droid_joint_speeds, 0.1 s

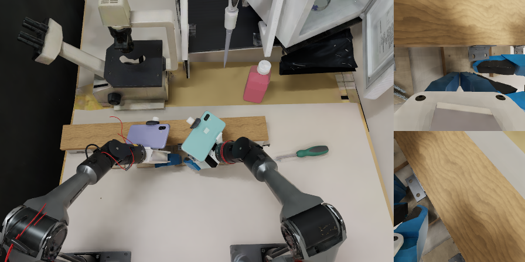R joints 20 95 -53 49 33 66, 322 -41 27, 27 52 -81, 82 -56 -9, 10. L joints -22 100 -55 -55 31 156, 320 4 26, 24 -59 -77, -8 -80 59, 1. Camera 31 -43 973, 38 -2 -92, -4 -100 1

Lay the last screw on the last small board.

[-0.20, -0.25, -0.10, -0.54, 0.39, 0.27, 0.92, 0.00, 0.00, 0.00, 0.00, 0.00, 0.00, 0.98]
